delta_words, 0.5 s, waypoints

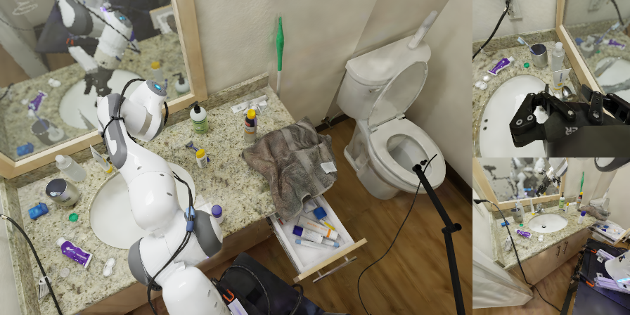R -475 955 546, -69 71 -16, -22 1 98, 79. Camera 1143, -1 89 46, 100 1 0

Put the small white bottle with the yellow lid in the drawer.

R left 63 down 59 near 14 ccw 3 close 1
